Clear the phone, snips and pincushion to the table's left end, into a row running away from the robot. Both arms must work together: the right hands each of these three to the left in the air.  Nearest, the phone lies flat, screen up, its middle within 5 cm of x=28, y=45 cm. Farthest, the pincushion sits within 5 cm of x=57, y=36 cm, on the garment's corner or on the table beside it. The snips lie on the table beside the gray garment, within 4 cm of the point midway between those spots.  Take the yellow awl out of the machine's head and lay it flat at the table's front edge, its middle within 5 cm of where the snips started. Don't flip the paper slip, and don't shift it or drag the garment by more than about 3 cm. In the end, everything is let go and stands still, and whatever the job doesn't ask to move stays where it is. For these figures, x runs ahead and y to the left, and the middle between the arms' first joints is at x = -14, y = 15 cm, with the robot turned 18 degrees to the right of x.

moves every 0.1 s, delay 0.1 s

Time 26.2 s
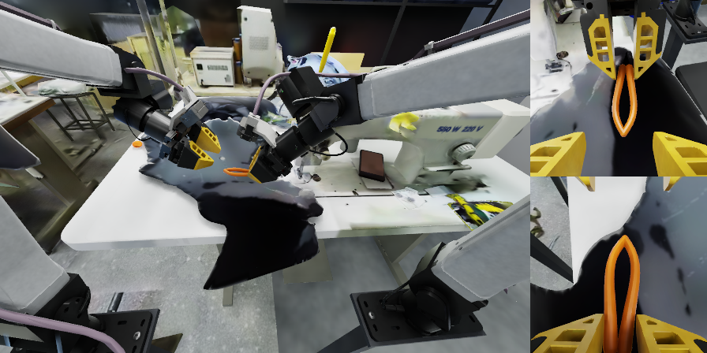C542 R492573335428570504509504599019 L475564339586550489487501401043

R494483506505497505500
R495483506505498505500
R495485505504498504500
R497489504503499503500
R498493502502499502500
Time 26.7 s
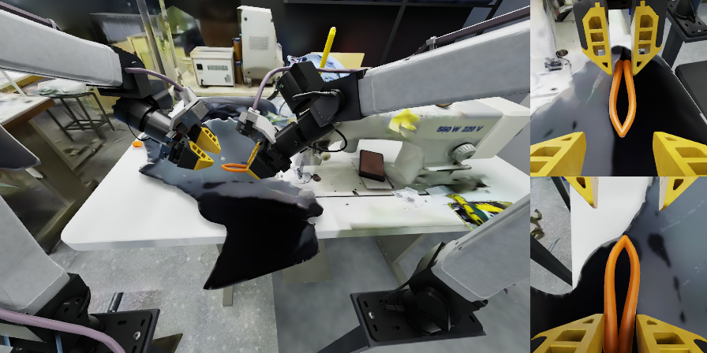C542 R491569336426567504507502600019 L475564339586550489487501401043

R499497501
R499497501
R500498501
hold
hold
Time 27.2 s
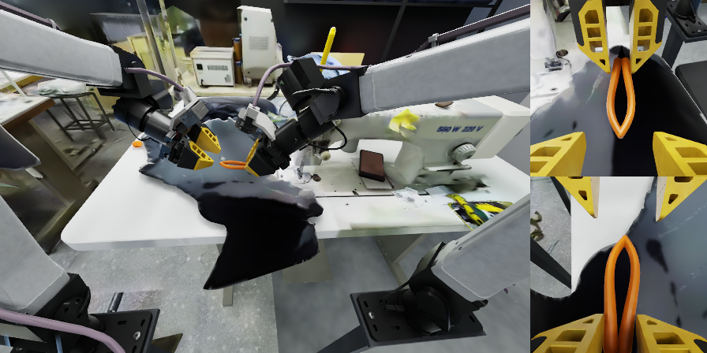C542 R491569336425567504507501600019 L475564339586550489487501401043

hold
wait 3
L504503499
L509505498
L515509496
L518513491496499500500
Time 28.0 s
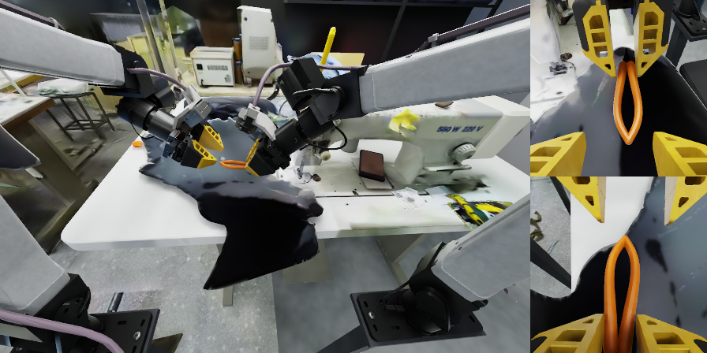C542 R491569336425567504507501600019 L478565341586550491486506401043

L516514488494498500500
L514512487493498501500
L509508488494497501500
L506506490495498501500
L501505491495498501500
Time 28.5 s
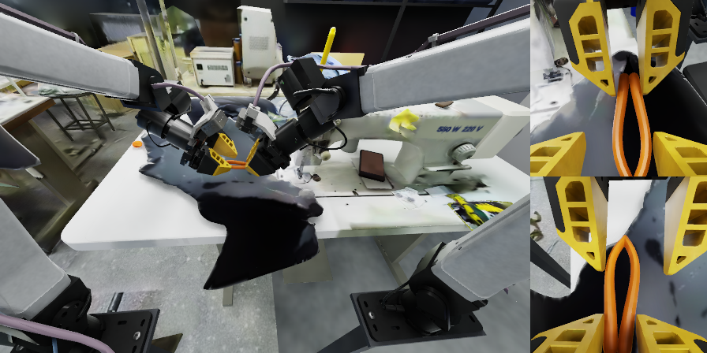C542 R491569336425567504507501600019 L485568339586550490486504401043

L499504493496498501500
L498504493497498501495
L498503493498499501495
L498503493498499501492
L498503493498500501492
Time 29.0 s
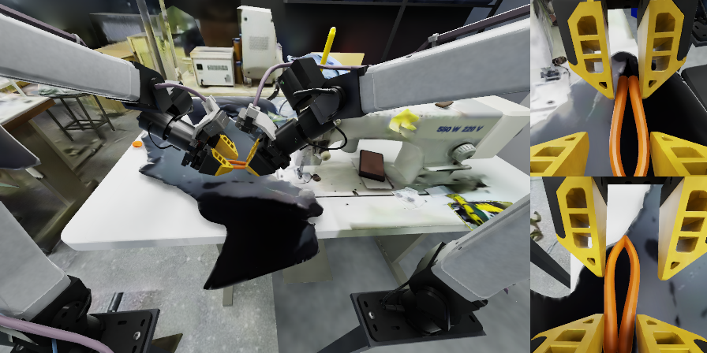C542 R491569336425567505507501600019 L485569338586550490487502401035

L498503495499500501492
L499503497499500500492
L499502497499500500492
L499501499500500500492
L500500500500500500492
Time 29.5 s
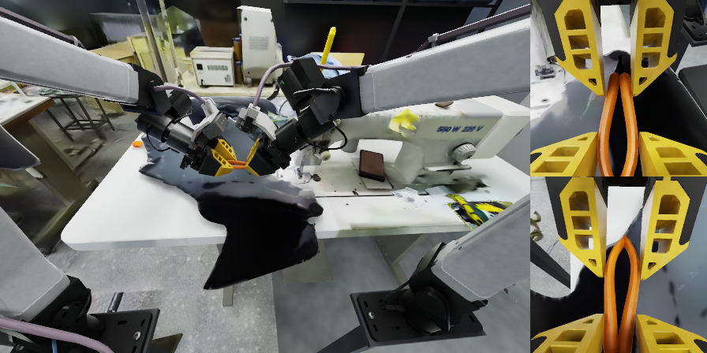C542 R491569336425567505507501600019 L485569337586550489487501401025

L500500500500500500495
R500500499500500500534 L500500500500500500495
R500500499500500500534 L500500500500500500506
R502500499500500500518
R504501499
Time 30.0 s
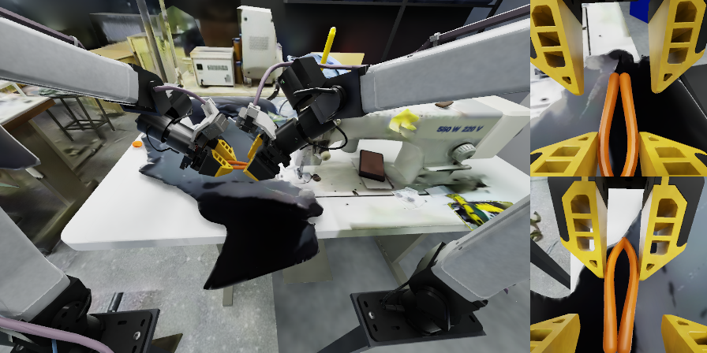C542 R491568336425566505507501600051 L485570337586550489487501401024

R527499494500505500500 L483499504500496500500
R551497489501510500500 L465498508500493500500
R561505482501519500507 L447502516501483500500
R556516477501525500507 L438506524504475499500
R551529479499531499509 L436508525503470500500
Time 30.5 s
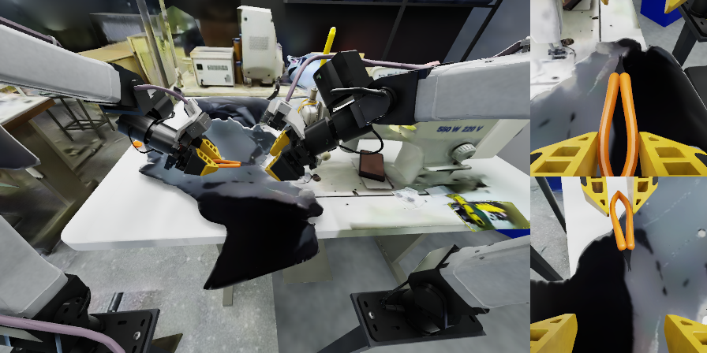C542 R509565329424561523524493597059 L468571342586550508508503400024

R553534486497537499506 L436509523499467499500
R554534496496540499507 L436511523496466499500
R554533504496541499505 L435512522494465498500
R554531513496542499529 L434513522493464498500
R556531518497542500527 L434513521493464497500
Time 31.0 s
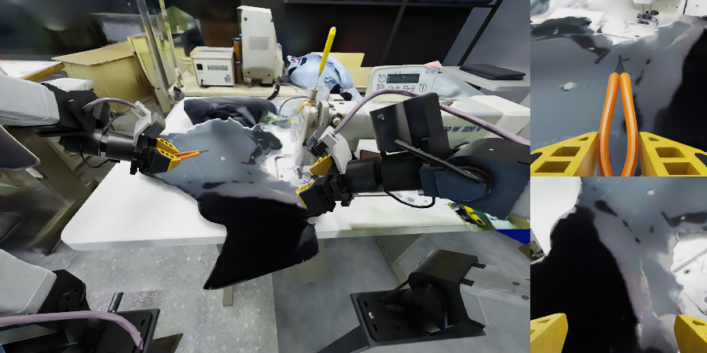C542 R527572326438556555562492578087 L440575354573549548551508415024

R559530524497543500513 L433514521493463496500
R560531526497542500500 L433515521492463496500
R560532528497541501500 L432516520492463495500
R560532527498541501500 L430518521492462495500
R561534525497540501500 L429523521492461494500
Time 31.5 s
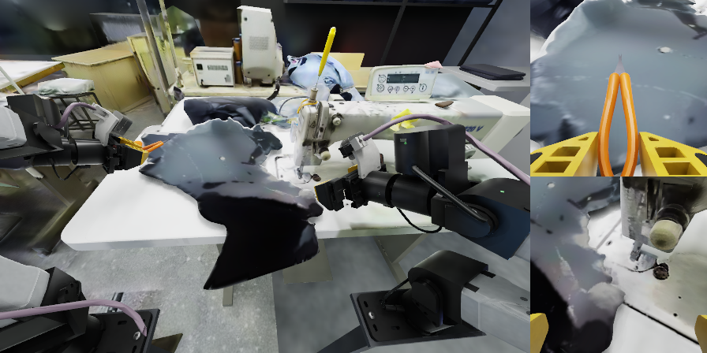C542 R547577338469550581592494539093 L412576364543546578584511447024

R562537523496540501500 L428529520491460493500
R563541522495540501500 L429536519490461492500
R563543520495539501500 L429540519491461492500
R564545519494539502500 L447546515492471494500
R564545516494539502500 L464547512494480495500
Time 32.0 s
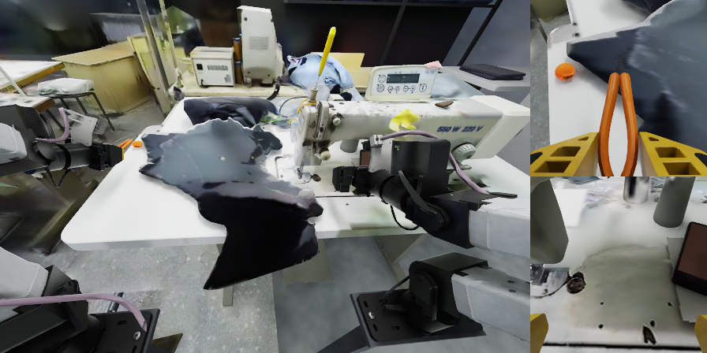C542 R566584351503546589600498498093 L391586372513548587598505483024

R557543513494535502500 L478539508495488497500
R551539511494530501500 L486532504496492497500
R537526510497521501500 L490521502497495499500
R526515511498514500500 L493515501497496499500
R515508506499509500500 L494513500497497499500
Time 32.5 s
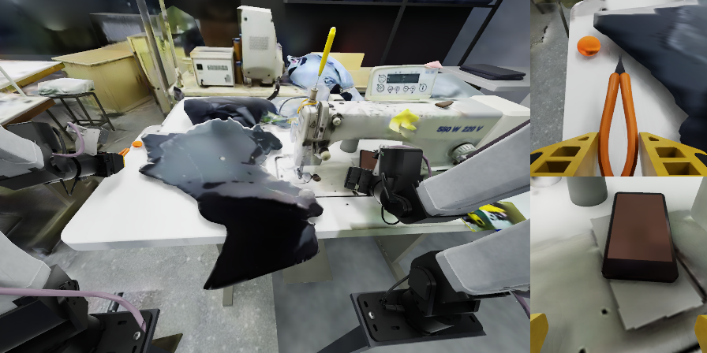C542 R582597359528551582595499468093 L387593374507549587600503491024

R511505502499506500500 L494513500497497499500
R509504499499506500500 L494513499497497499500
R508504499499505500500 L494513499497497499500
R507504499499505500500 L495510500498498499500
R507505499499505499500 L496505501
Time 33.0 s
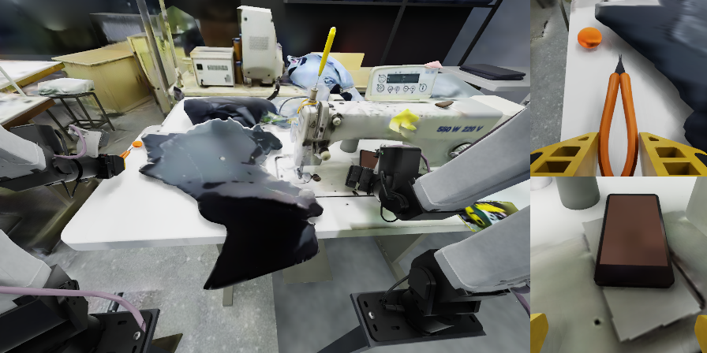C542 R582597359529551581594499467093 L386596373506551586600501492024

R507504499499504499500 L497500501
R505502499499503499500 L497498502
R503500500 L497497502
L497498501
L498498501
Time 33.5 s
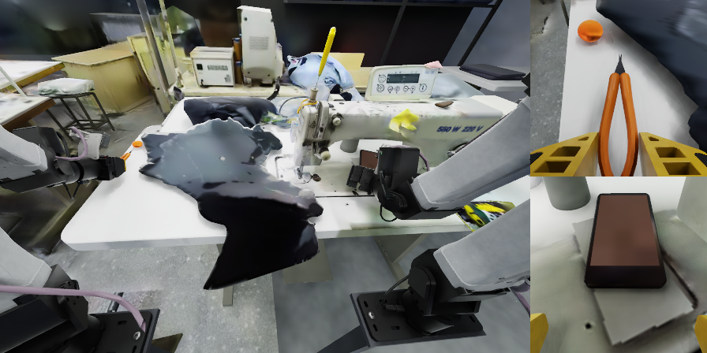C542 R584598359533550580593498463093 L386597373505552585600501493024

R500502499 L499498502
R500502499 L500498502
R499502499 L500498502
L500498502
hold
hold
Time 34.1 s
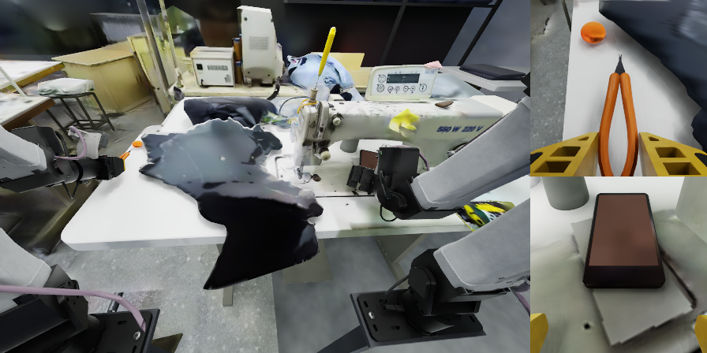C542 R584598359533551580593498463093 L385597374505551586600502493024

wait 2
R502503506501500500500 L501504500
R505506512502499499500 L501507500
R510508521504499499500 L501513499
R512509526505497498500 L502518498
R510511527503496498500 L502520497
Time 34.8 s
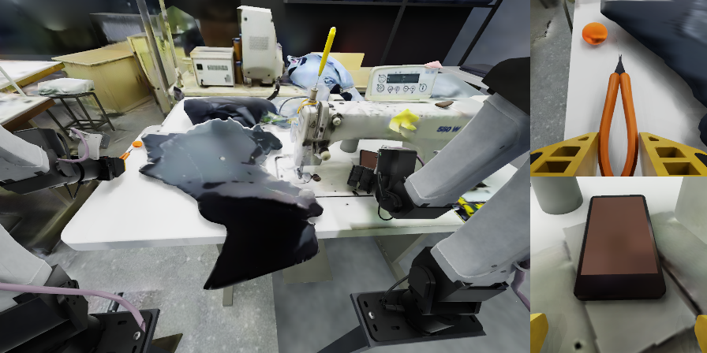C542 R588601365535547581592500460093 L384599375505550587600503493024

R507512525501496497500 L503520495
R504509522501496498500 L504517494
R504506519501496498500 L504513494
R503504514501496499500 L505511493
R501501510501497499500 L505510493
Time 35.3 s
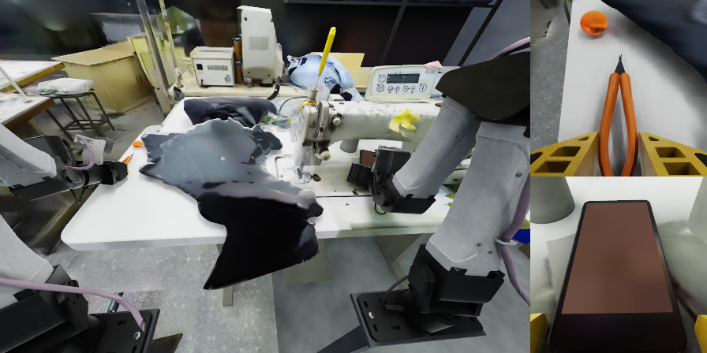C542 R591605373535545582592499462093 L384602375504549587600503493024

R499502505500497499500 L505508493498500499523
R498503502500497499500 L505508493497500499523
R498502502499497499467 L505509493497500498512
R498502501499497500467 L505509492497500498500
R499501500499498500481 L505509493497500498500
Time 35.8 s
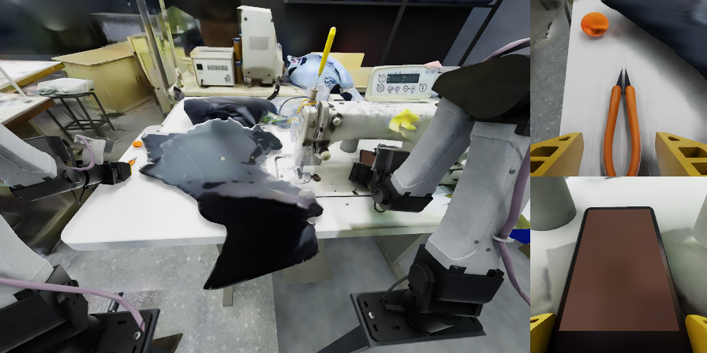C542 R591605374534544583593499462080 L384603375505550587600503493046

R498501500499498500481 L504507494
R499497500499498500481 L502504497
R499492499 L502502498
R499490499
R498489499
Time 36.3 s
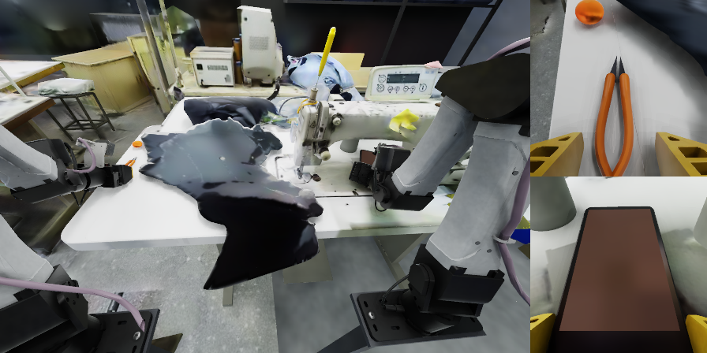C542 R592605374534546582593499463080 L385605374505551586600502493046

R498491500
R498491501
R498492501
R498492501
R498492501
R498492501
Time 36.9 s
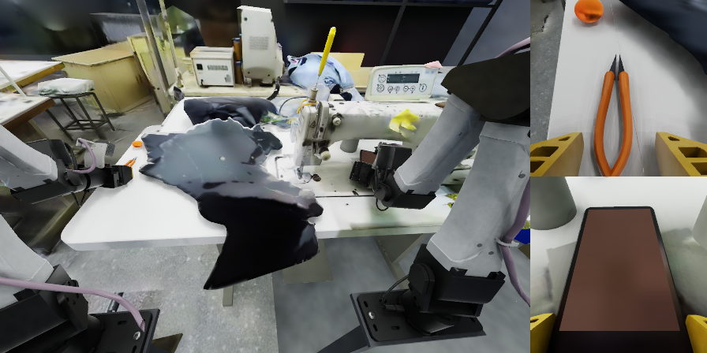C542 R591604374533547582593499463080 L385605374505551586600501493046

R498493501
R499493501
R500494501
R501495500
R501497499
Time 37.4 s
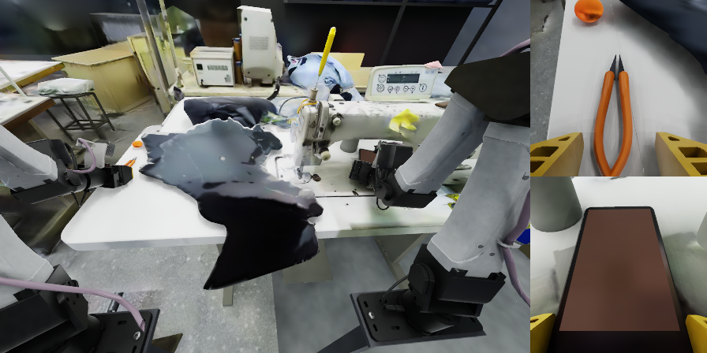C542 R591603374532546583594499465080 L385605374505551586600501493046

R501499499
hold
hold
hold
R497502488500502500490 L498487499501501501500
R493505476499504501490 L496475497502502501500
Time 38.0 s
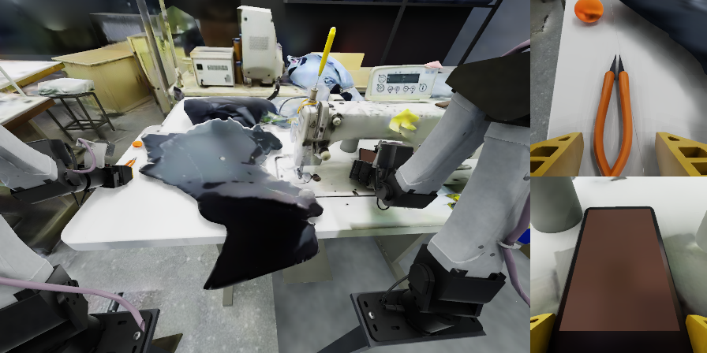C542 R591603372533546582593498464080 L386605373506553585600500493046

R489501466498504500490 L498455490503503502500
R485494463499503501490 L498436485505504503500
R482483461499496502490 L515434482507514505506
R482478457497490503490 L533443480507524506506
R481473461495480504490 L547463481505532505509
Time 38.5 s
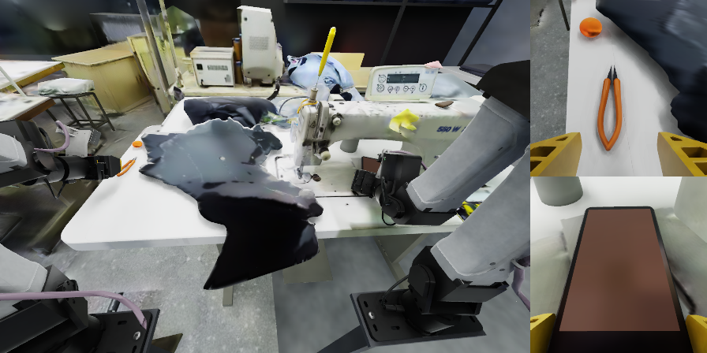C542 R586600355531551580594496466080 L389589365513556582599498486052

R478469469495471505490 L552472484505536506506
R476469473495466505490 L553470487507539506509
R470471474494461506490 L551462490511540508506
R467465477495458506490 L551455493515542508534
R466455480498457507490 L551455493517542508532
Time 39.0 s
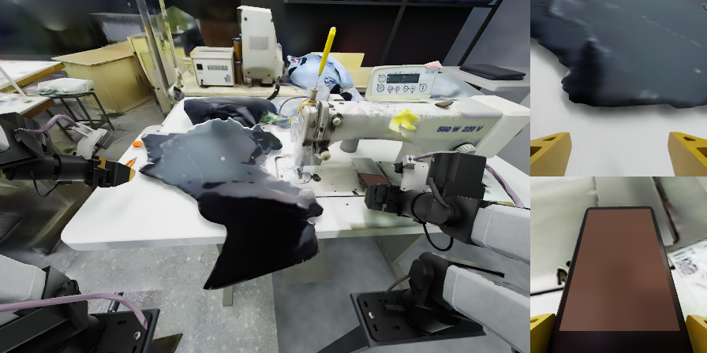C542 R582595336502569572600504494080 L411586353547562563584489447079

R461450478499456507490 L550458493517541507515
R458450474499456507490 L549460492517541506500
R449450474499461507490 L548462492517540505500
R443452475498466506490 L548466492517540504500
R433461485502470506490 L548472490515539503500
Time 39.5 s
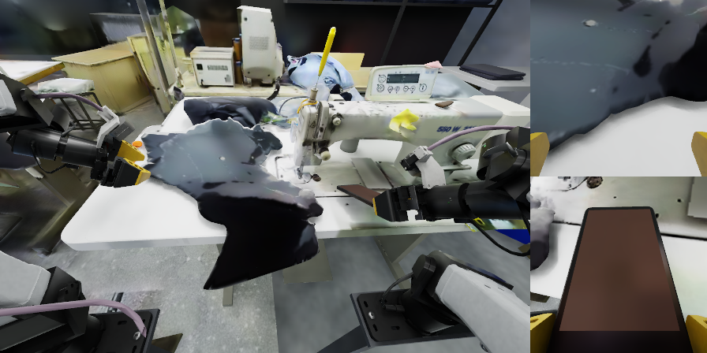C542 R564580319463577552590516541080 L435573342573561530543493410094

R426470494504473508490 L548477490513538502500
R423480501504477512490 L547478490512537501500
R424488504501481513490 L546480490510536501500
R426499505499481513490 L543487492509531501500
R429511504497480510490 L540494494509526500500
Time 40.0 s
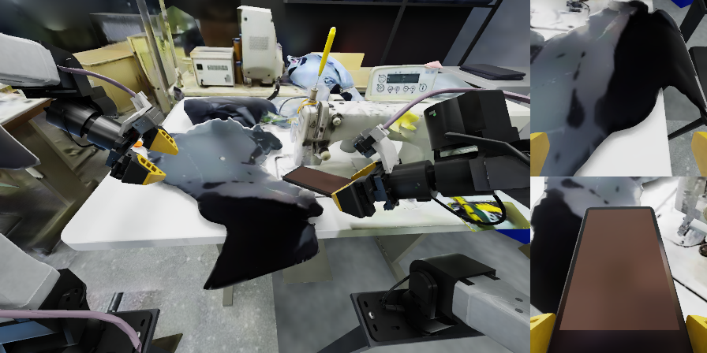C542 R535569322436561546564510576080 L454566335579561498501496400094

R432517506498479507490 L529500497506516500500
R432517506501476506490 L520503501505508499500
R433515505504474505490 L510502505504503499500
R433515502505472505490 L506501504
R440510499505473504490 L504500502
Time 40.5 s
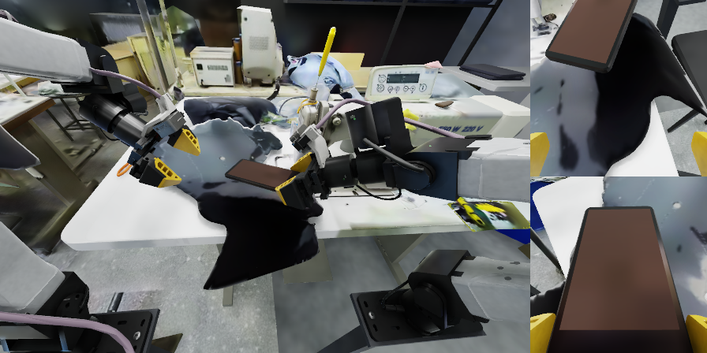C542 R505576329418551528535506593080 L462567333577562491487501401094

R444502500507474505490 L504500502
R456493500507479505490 L503500502
R465490499506483505490 L503500502
R477492496503488503490 L503500502
R483493496501491503490 L503500502
